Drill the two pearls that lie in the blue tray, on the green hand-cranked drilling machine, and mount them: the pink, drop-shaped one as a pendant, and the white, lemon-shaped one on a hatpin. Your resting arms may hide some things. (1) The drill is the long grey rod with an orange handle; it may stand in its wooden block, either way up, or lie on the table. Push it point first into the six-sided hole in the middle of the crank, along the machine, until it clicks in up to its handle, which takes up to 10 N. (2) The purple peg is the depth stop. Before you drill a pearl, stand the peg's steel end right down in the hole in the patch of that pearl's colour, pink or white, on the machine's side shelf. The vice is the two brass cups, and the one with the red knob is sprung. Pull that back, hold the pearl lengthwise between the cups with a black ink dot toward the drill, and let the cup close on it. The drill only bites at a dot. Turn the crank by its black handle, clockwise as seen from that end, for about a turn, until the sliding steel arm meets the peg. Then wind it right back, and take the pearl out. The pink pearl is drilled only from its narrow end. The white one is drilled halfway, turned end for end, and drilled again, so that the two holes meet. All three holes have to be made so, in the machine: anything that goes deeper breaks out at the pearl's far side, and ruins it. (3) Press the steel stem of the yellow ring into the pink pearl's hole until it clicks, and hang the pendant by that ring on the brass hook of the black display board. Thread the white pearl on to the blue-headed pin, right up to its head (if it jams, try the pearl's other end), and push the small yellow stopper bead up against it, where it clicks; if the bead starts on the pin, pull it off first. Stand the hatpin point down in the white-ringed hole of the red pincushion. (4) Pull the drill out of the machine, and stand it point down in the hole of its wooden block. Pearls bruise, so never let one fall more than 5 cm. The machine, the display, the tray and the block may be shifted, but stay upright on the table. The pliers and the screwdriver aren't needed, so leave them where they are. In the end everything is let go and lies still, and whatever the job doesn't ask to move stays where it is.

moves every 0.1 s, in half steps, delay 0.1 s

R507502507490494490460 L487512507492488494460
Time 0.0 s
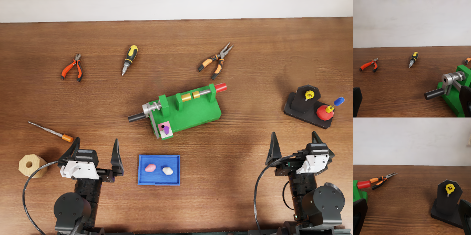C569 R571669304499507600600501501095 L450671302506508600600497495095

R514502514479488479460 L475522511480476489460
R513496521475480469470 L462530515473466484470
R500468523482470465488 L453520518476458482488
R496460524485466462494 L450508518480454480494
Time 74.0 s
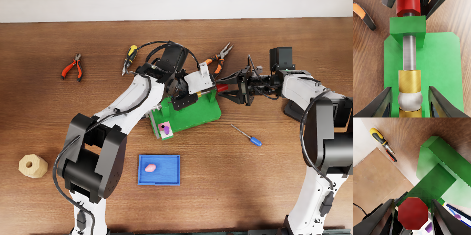C569 R531699350411543516521570432038 L512699344548585522530507405035

hold
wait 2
L479460490500500497505
L456422481500500494505
L438414477501500490500
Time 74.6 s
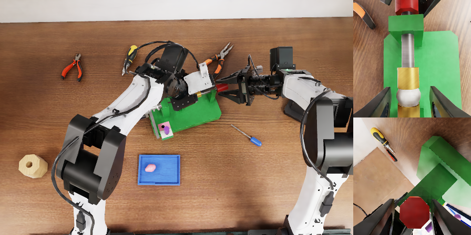C569 R531698350411543517521570432038 L511697342547586521530507405039

L428428481504502487500
L425460473497504489500
L452488474493506493500
L453496476493506490500
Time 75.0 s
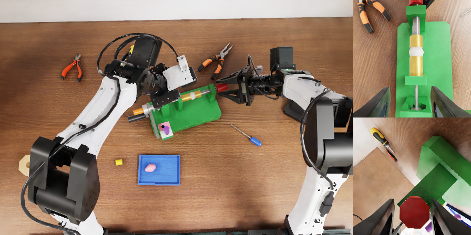C569 R531698350411543517521570432038 L498684340550583525533509406040

L444500471496506487500
L425498467496506487500
L448496476497506489500
L453496476499508487500
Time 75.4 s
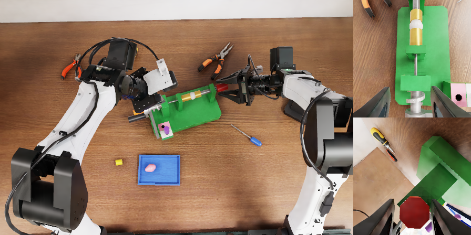C569 R531698350411543517521570432038 L487683337553581525533507406040

L446502472496508487500
L428504467494506486500
L449500477499506487500
L455508477500508486500
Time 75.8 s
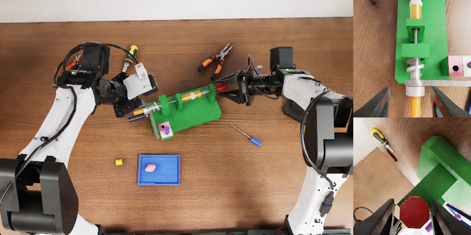C569 R531698350411543517521570432038 L476683333556579524534504406040

L451518473500508486500
L435528469497506486500
L456520476499508487500
L470532482500508486500
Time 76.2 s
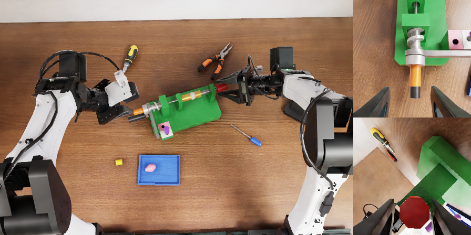C569 R531698350411543517521570432038 L465686330559577524534503406040

L475552483499508484500
L469566483496506484500
L475564486496506484500
L489560489494506486500
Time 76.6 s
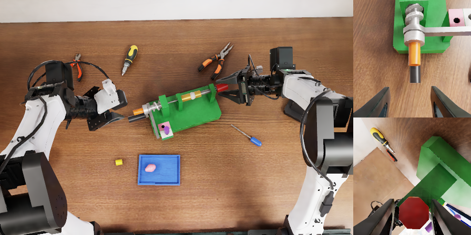C569 R531699350411543516521570432038 L459692327562575524532504405040

L499554493494504486500
L503550494494504486500
L501548493493502487500
L501542493493500487500
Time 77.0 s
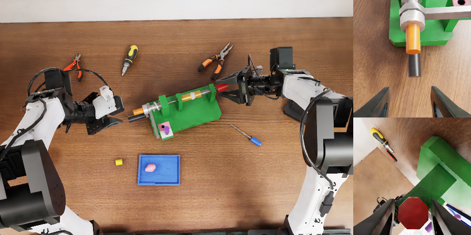C569 R531699350411543516521570432038 L458698327565573524530504405040

L504538493492500489500
L504536493492500489500
L504536493492500489500
L503536492492500489500
